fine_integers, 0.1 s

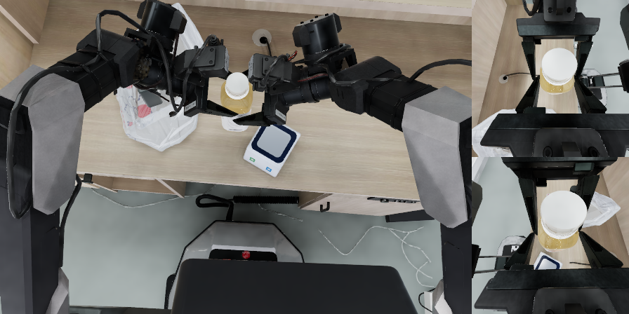R 415 22 229, 3 84 -54, 100 -3 1, 81. L 415 39 242, -3 -81 -59, -100 3 1, 59. Camera 156 26 837, 23 1 -97, 2 -100 0
41494,2220,22874,-16448,-16061,-9021,8140,41540,3922,24188,16322,-16696,8123,5911

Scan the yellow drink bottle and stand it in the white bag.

41401,1914,22203,-16711,-16001,-8700,8670,41525,3910,24958,16152,-16690,8381,1805
